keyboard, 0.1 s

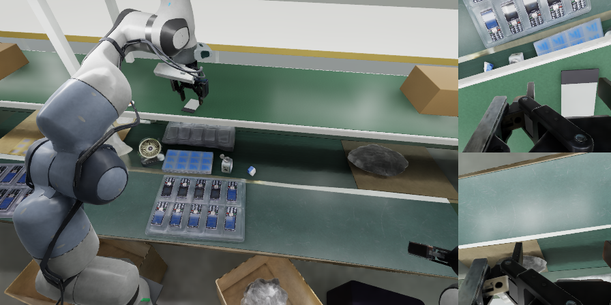R 541 591 175, 17 88 44, -95 2 31, 88. L -136 482 698, 2 100 3, -94 1 34, 73. Camera 987, 1 75 67, 100 -2 0

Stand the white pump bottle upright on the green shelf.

L> d9 f5 s25 i1 e1
